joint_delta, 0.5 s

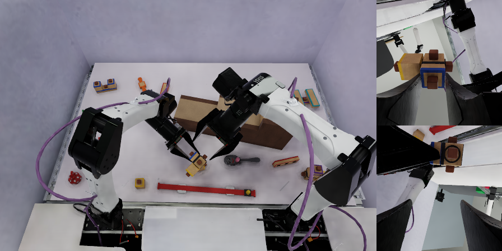R joints 42 95 94 -77 -30 83, 171 -2 233, -19 49 -85, -66 -71 -26, 69. L joints -28 108 74 -70 61 -48, 179 32 154, -51 -72 -48, 62 -69 37, 31. Camera -110 32 836, 51 2 -86, 1 -100 -2

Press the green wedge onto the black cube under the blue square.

R408571598504569321501 L500500500500500500469
